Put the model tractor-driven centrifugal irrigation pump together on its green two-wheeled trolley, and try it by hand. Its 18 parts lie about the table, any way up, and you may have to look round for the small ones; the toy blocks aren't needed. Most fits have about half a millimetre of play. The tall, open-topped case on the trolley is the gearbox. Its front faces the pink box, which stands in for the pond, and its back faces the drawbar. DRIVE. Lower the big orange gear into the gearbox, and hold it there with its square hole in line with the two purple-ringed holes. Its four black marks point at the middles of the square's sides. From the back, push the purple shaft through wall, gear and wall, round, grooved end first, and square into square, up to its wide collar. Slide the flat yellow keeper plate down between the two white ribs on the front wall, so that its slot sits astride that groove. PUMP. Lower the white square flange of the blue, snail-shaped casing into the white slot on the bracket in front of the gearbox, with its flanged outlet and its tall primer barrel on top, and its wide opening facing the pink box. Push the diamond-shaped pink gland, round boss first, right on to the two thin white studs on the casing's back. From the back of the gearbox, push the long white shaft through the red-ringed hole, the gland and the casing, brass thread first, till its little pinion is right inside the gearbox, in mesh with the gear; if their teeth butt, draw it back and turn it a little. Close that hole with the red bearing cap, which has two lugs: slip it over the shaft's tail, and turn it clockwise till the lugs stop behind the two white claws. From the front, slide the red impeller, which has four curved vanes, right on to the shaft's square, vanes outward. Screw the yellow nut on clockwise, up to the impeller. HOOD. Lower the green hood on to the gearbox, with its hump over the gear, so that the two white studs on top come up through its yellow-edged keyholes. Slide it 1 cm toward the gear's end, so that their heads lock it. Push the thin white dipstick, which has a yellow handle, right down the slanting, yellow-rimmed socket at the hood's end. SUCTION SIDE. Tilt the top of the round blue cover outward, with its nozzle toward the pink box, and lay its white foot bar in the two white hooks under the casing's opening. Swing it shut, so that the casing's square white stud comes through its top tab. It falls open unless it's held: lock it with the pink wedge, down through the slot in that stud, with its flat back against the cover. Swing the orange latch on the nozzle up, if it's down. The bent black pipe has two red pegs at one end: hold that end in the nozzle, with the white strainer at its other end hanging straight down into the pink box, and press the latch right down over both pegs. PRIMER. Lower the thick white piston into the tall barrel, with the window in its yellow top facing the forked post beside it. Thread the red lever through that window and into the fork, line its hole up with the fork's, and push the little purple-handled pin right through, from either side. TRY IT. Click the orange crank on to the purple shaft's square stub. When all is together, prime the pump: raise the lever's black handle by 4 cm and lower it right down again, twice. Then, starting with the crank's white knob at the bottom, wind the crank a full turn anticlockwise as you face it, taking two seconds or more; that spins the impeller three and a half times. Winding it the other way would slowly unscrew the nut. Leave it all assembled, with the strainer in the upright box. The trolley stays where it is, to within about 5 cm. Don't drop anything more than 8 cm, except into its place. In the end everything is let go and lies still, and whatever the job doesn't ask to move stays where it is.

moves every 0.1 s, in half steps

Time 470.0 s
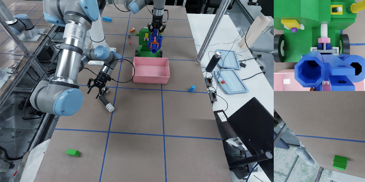C555 R423702373456550425590531468061 L534673504500600501600500495044

R586602514481390474500
R579606547493392473500
R567606574503398474500
R551602596512406475500
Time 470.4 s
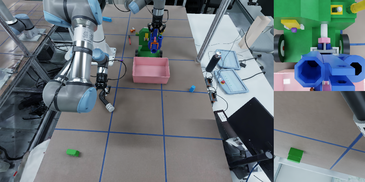C555 R433714376499548412598520510061 L534673504500600501600500495044

R534596607518414476500
R519586613520426480500
R504574606523436484500
R497560593521450488500
